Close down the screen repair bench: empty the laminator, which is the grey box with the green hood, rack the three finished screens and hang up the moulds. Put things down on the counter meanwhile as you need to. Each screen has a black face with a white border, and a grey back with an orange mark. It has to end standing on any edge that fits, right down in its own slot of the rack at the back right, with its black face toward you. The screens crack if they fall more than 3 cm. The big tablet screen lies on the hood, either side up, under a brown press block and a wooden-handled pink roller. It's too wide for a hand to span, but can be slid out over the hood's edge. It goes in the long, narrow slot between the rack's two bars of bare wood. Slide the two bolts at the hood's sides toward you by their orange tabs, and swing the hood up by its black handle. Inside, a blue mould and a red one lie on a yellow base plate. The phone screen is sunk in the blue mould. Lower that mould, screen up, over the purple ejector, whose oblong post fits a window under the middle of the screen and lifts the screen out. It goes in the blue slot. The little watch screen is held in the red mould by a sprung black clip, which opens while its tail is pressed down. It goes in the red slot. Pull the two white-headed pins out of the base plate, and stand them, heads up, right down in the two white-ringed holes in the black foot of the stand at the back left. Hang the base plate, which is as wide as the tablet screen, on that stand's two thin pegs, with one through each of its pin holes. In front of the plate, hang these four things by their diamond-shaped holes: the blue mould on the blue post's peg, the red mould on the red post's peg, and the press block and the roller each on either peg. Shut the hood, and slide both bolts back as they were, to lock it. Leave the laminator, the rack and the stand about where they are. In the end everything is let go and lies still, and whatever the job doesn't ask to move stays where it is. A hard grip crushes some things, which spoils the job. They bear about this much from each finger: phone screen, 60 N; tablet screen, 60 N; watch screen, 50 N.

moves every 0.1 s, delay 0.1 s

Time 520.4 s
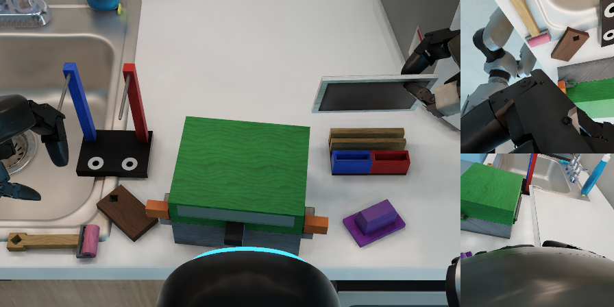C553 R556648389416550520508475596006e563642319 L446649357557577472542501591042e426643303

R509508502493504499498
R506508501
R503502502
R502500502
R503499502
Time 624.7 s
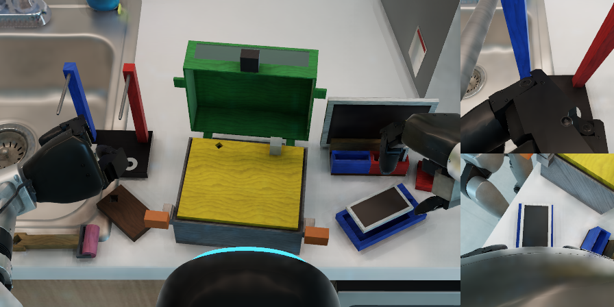C553 R554670366454586478450496587058e570652306 L450674386505568573600498495014e437648316

L501505501
L501504500
L501503500
L501502500
L501503500
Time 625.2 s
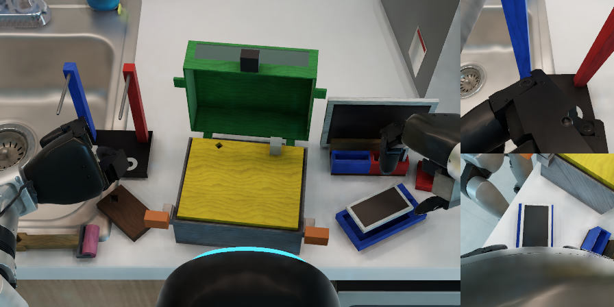C553 R554670366454586478450496587058e570652306 L450675386505568573600498496014e438648317

hold
hold
hold
hold
L500503500
L500506500
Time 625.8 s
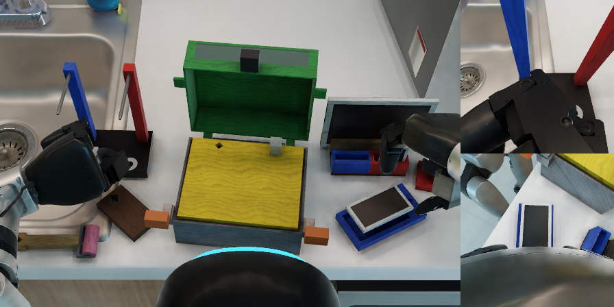C553 R554670366455586478451496587058e570652306 L451676386505568573600498495014e438648317

L500506500
L499504500
L500503499
L500502499
hold
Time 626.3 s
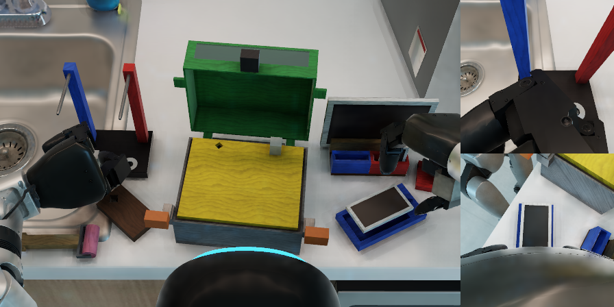C553 R554670366455586478451496587058e570652306 L451678386505568573600498496014e439649318

L500502499
L500502499
L500502499
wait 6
R499505499 L500500500500500500518
R498509499 L500500500500500500518
R497509499 L500500500500500500513
R496508500 L500500500500500500508
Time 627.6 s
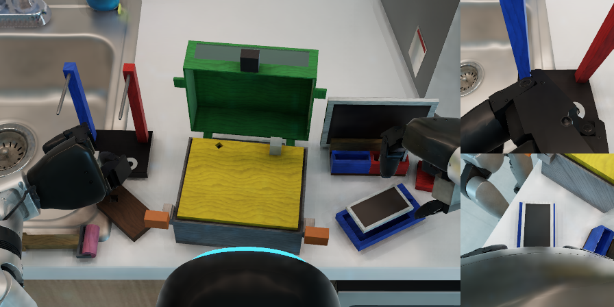C553 R554671365454586478451496587058e570653305 L451678386505568573600498495018e439649318

R497508499 L500500500500500500506
R497509499500499499500 L500500500500500500506
R497509499 L500500500500500500505
R497507500 L500500500500500500505
R498507500
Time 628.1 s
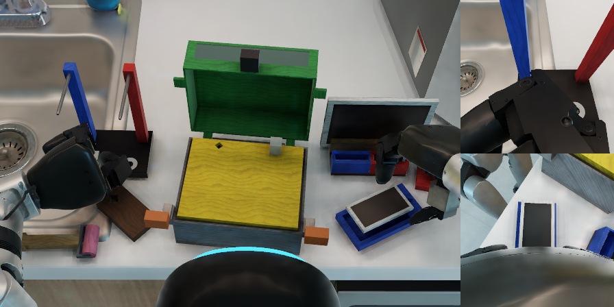C553 R553674365453586478451496587058e569654304 L451678386505568573600498495021e439649318

R498505500
R498504500
R499502500500499499467
R499502500500499499467
R499502500500499499477
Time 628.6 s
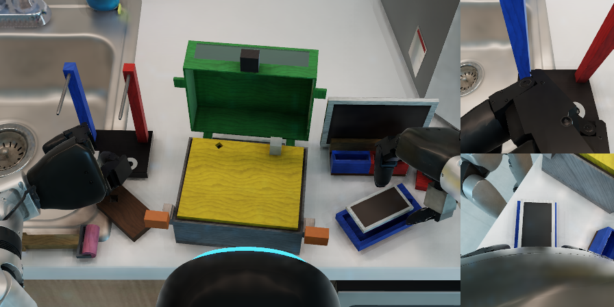C553 R553675365453586478450496587047e569655304 L451678386505568573600498495021e439649318

R499501500500500499490
R499501500500500499491
R499501500499500499491
hold
hold
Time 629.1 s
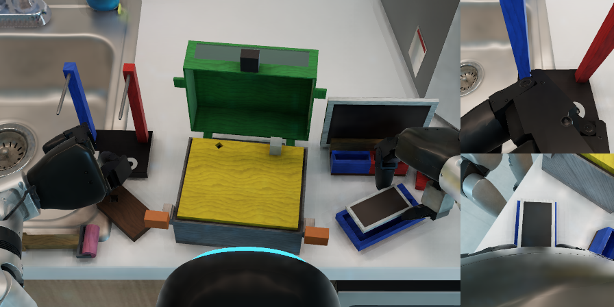C553 R553675365454586478450496587040e569655304 L451678386505568573600498495021e439649317

hold
hold
R500493500 L500490497
R500485500 L500480493
R498481505507497497490 L504482480
R495479510515493495490 L506488471
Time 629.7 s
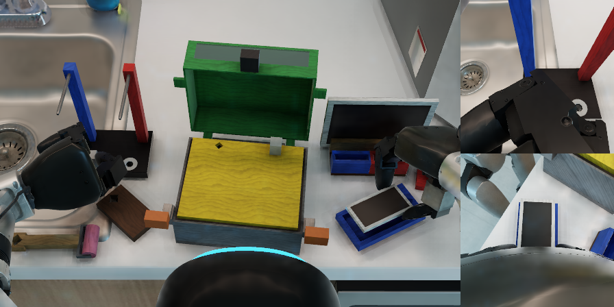C553 R552674365456586476450499587040e569654305 L449676384503569572600500496021e435648314

R494482512518492493490 L516484469501503498513
R495484512517493493490 L524472474503503497513
R495486510515494493490 L526469478503503497511
R496487510515494494490 L528469484503503497509
R496487510515493493490 L533469488502503497507
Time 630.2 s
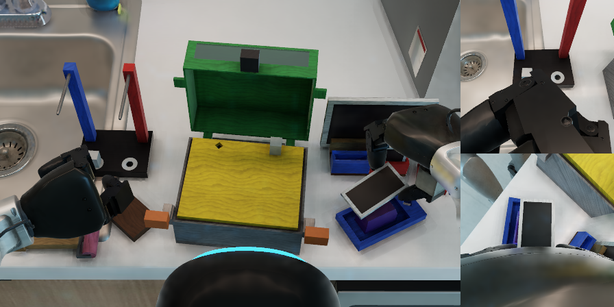C553 R550669369466593490441487580040e569653306 L454670371505570571600500493029e425644301

R496487509514494494490 L532471491501502498506
R496487509514494494490 L534478494500502499505
R496488509515494494490 L537483499
R496488509515494494490 L538485502500502500500
R495487509517493493490 L533489504
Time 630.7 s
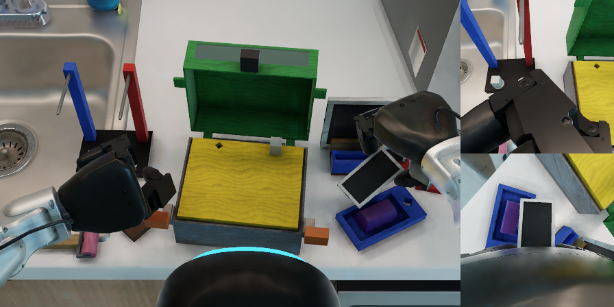C553 R548666373475597505432479571040e570652306 L469661368508569572600498490031e425642302

R495487509518491492490 L529493505
R495488509520490491490 L528495507
R495489508520490491490 L528495507
R496491508520491491490 L523496507501501501500
R497492508520491491490 L518496508
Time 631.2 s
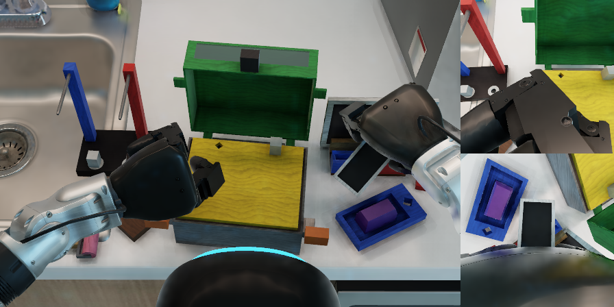C553 R546662376486595527421473554040e570652306 L484659370510570570599498488031e430645309

R497493507520491491490 L516497509
R497493506519491491490 L516497509
R498494506519491491490 L516496509
R499494506519491491490 L516496509
R499494505519491490490 L516496509
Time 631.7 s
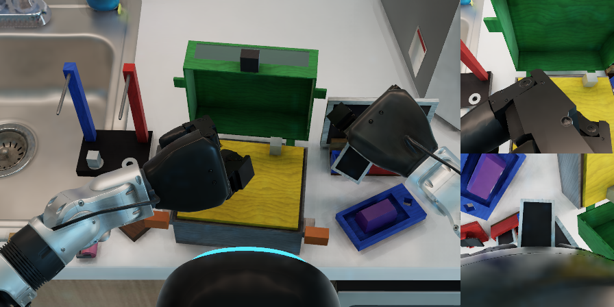C553 R544661379493586551410473534040e570652306 L492659373510570570599499487031e435647315

R500494505519492491490 L516496509
R500493505519492491490 L516496509503499500500
R500493505519491491490 L517496508
R499493504519491491490 L517495509503499500500
R499492504520491491490 L517493510
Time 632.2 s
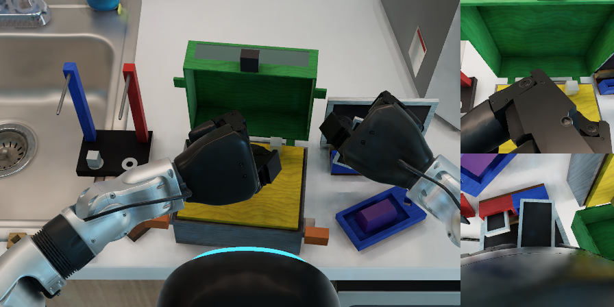C553 R542660381496570571403481514040e570652306 L500660375510570571599499487031e442649320

R499493504519492492490 L517496510
R499494503516493493490 L516499509
R500494503513494494490 L515499509502498500500
R501494502509496497490 L509497507503498500500
R501497501505498499490 L507496506503498500500
